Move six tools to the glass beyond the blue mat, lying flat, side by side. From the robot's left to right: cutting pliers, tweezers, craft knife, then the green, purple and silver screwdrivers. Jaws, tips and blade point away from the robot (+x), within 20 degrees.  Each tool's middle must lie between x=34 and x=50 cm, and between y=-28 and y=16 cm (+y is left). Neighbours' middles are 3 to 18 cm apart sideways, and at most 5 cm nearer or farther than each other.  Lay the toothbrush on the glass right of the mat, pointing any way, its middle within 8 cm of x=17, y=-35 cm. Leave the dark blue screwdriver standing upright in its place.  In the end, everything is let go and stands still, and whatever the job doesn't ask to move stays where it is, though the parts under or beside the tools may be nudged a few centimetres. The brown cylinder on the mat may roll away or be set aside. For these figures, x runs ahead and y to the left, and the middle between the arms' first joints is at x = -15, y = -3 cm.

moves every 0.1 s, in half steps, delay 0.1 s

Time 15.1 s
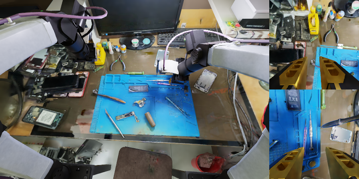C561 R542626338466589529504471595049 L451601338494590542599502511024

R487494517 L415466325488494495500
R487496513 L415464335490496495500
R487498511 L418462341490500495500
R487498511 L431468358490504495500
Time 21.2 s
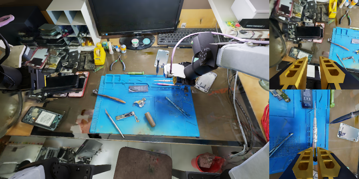C561 R549623327462590520504480598005 L424588304497590542599498513024

R573450474482546505496 L500504498
R586478505478552497496 L502504498
R578488532476560497496 L500504498
R571492550478566499496 L500504498
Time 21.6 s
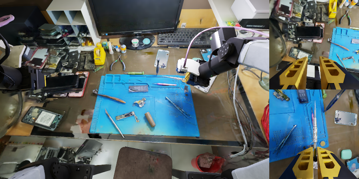C561 R559618329466591523526485596005 L424588304497590542599498513024

R559494567484574501496 L500504498
R550494583492580504496 L500504498
R527496588494582506496 L502504498
R508500585494582508496 L502504498
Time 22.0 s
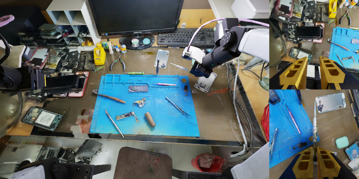C561 R565619341474593527557492582005 L424588304497590542599498513024

R508506583496584508496 L502504498
R506508582498586508496 L500504498
R510512579498590506496 L500504498
R516516579500592506496 L500504498
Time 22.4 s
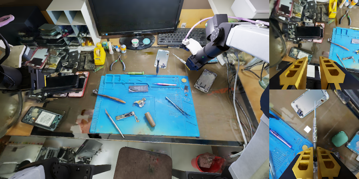C561 R565623353482594530584498555005 L424588304497590542599498513024

R514520571502590504496 L500504498
R511522563502586504496 L500504498
R509524549504576504496 L500504498
R510522541506570502496 L500504498
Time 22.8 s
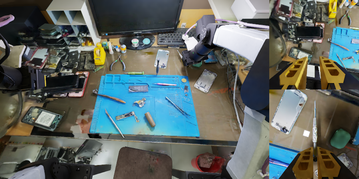C561 R564629362492595531598502519005 L424588304497590542599498513024

R513536511500556498496 L500504498
R515550489494546496496 L500504498
R512530505500532496496
R511512519506520496496
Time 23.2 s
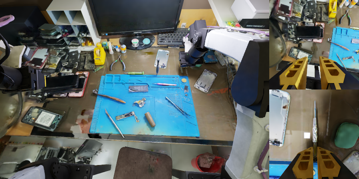C561 R565636361499596528600502497005 L424588303497591542599498513024

R511500525508512496496
R511492523508508496496
R509492519508506496496
R511492517506506496496
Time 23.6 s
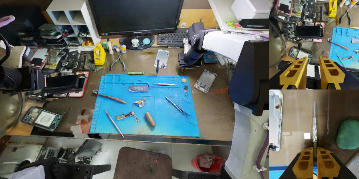C561 R565637362499596529600503494006 L424588303497591542599498513024

R509492517506506496496
R511492517506506494496
R511490515506504494496
R511490513506504494496
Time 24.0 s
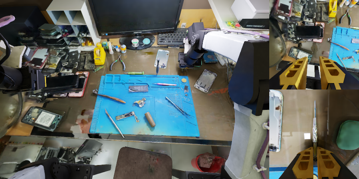C561 R565637363500596529600502493006 L424588303497591542599498513024

R509490513506504496496
R509490513506504496496
R509490513506504496496
R509492513506504496496
R509490513506504496496
R509492513506504496496
R509492513506504496496
R509492513506504496496
R507492512506504496496
R507492512506504496496
R507492510504502496496
R506492508
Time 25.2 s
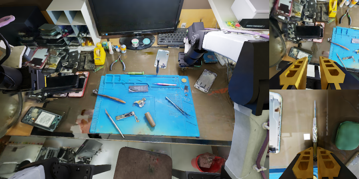C561 R565637363501595530600502492006 L424588303497591542599498513024

R506492508
R504492508
R504494508
R504494508
R504494506
R504494506
R504494506
R504494506
R504494506
R504494506
R504494506
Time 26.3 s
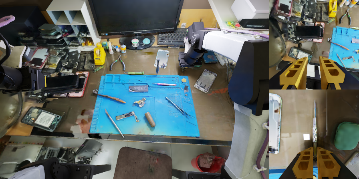C561 R566636364502595531600501492006 L424588303497591542599498513024

R502496504
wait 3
R500508500
R500518498498500500496
R500522496
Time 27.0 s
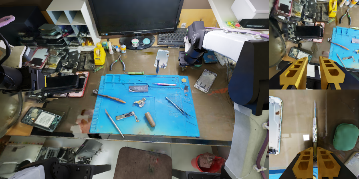C561 R566636365502595532600501492006 L424588303497591542599498513024

R500526492494500500496
R500522492494500500520
R500516492494500500520
R500504494498500500516
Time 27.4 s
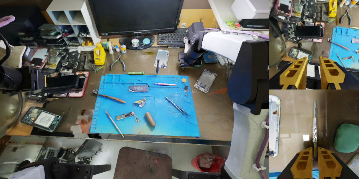C561 R566638365502595531600500492024 L424588303497591542599498513024

R500490498500500500500
R500438506512500501500
R499388514524500503500
R484374497518484505500
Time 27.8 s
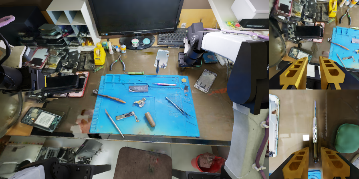C561 R566637365502595532600500492024 L424588303497591542599498513024

R469366480510466509500
R461398450498450506523
R458440422486438499523
R453456409486426493513
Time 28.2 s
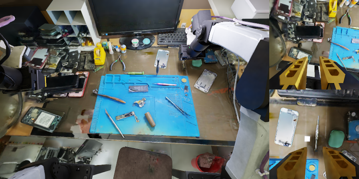C561 R563623364497593537600501507046 L424588303497591542599498513024

R445456407488418491500
R443448413496412492500
R442440421502410492500
R443438435514408493500
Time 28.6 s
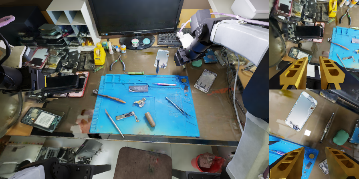C561 R556619355490594532590495543047 L424588303497591542599498513024

R443436451522408493500
R441448447524408493500
R439454447524408493500
R437464439524408495500
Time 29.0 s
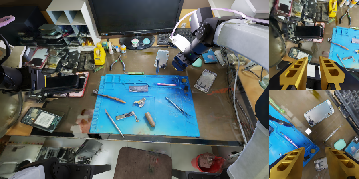C561 R550615347482593533565486574047 L424588303497591542599498513024

R435468436524408497500
R439480437524414499500
R441488437524418501500
R451500447522430503500
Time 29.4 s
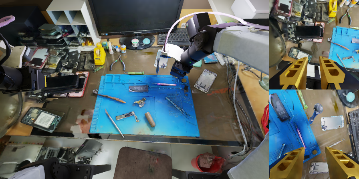C561 R543615338474592530531478593047 L424588303497591542599498513024

R458508456520438505500
R479528487510464501500
R495544510500486496500
R497532514
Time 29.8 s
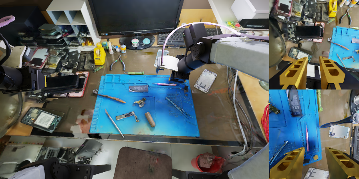C561 R541620336470591529512473596047 L424588303497591542599498513024

R498530506
R496508498
R494492500
R494492498
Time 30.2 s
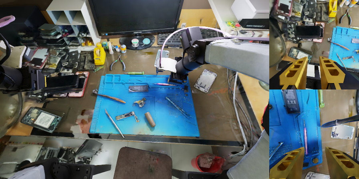C561 R541625337472592527512476596047 L424588303497591542599498513024

R494492498
R494492498
R494492498
R494492496
R494492496
R494492496
R494492496
R494492496
R494512492496494502500
R495534488490492501500
R497550486486494499500
R497562482482494499500
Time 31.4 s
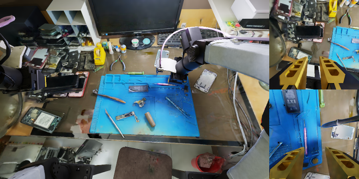C561 R541627336472593524511478597047 L424588303497591542599498513024

R497552482484496501500
R497538486488496501500
R495520490492498504500
R494512492494498504500
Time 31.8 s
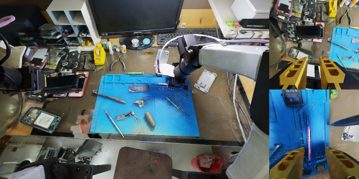C561 R542634335473595519510483598047 L424588303497591542599498513024

R494506492
R494506492
R494506492
R494506492
R494506492
R494506492
R494506492
R494506492
R494506494
R496504494
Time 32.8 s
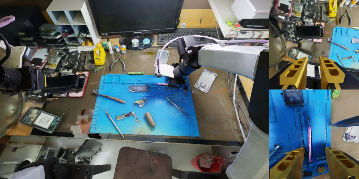C561 R541634335472594518510484598047 L424588303497591542599498513024

R498502494
R498502494
R500500496
R500500496
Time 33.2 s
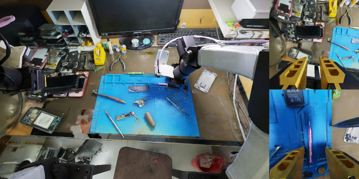C561 R541635334472594517509485598047 L424588303497591542599498513024

R500500496
R500502496
R500500496
R500500496
R500502496
R500502496
R500502500498500500494
R500504502500500500494
R500510504498500500494
R499514510
R499514510
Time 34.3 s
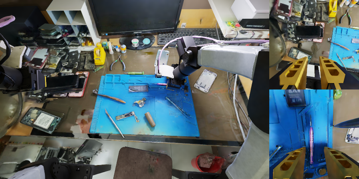C561 R541636334471595515509487599040 L424588303497591542599498513024

R499510510500500498500
R499506510502500498492
R501504510502500498492
R501504514504500498495
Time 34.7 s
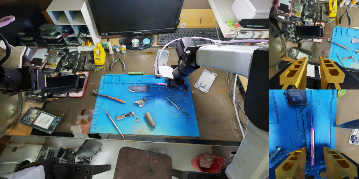C561 R541637333471595513509490599034 L424588303497591542599498513024

R501504518506500498500
R501504518506500498500
R501502518508500498500
R501504518508500498492
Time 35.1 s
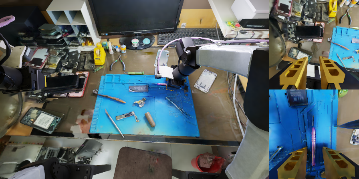C561 R541637333471595512509490599033 L424588303497591542599498513024

R501502518508500498492
R501502520508502498495
R503502524510502499500
R503502524510502499500
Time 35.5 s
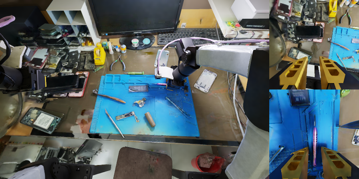C561 R540637332471595511509491599027 L424588303497591542599498513024

R503502524510502499500
R503502524510502499493
R503502524510502499493
R503502526512502499500
R503500528512502497500
R503500528512502497500
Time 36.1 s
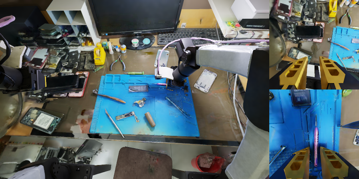C561 R540637331471595510508492599021 L424588303497591542599498513024

R503500528512502497500
R503500528512502497500
R503500528512502497500
R503500528512502497500
R503500528512502497500
R503500528512502497500
R503500528512502497500
R503500528512502497500
R503500528512502497500
R503500528512502497500
R503500528512502497500
R503500528512502497500
R503500528512502497500
R503500528512502497500
R500466536522502499518
R500430546532502502518
R498422540532502502511
R498416532528502503500
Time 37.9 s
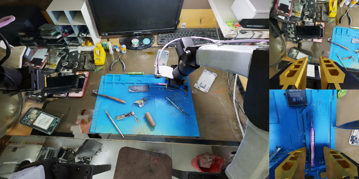C561 R540636334471595513509489599039 L424588303497591542599498513024

R498410532530502504500
R498404534532502504500
R501448526520502501500
R503494514508502498500
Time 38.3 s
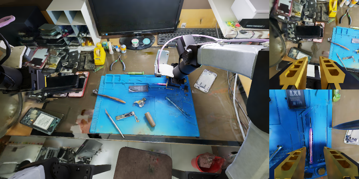C561 R540632337470593520509482598039 L424588303497591542599498513024

R506514496
R507516488492502496500
R509512486492502496500
R509504486494502496500
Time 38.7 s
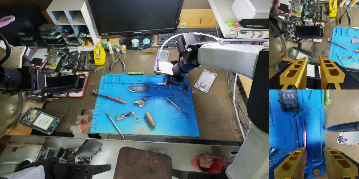C561 R540633338470593521509481598039 L424588303497591542599498513024

R509500488496502496500
R507500488496502496500
R507500488496502496500
R507500486494502496500
R507500486494502496500
R507500486494502496500
R507500486494502496500
R507500486494502496500
R507500486494502496500
R507500486494500498500
R505500486
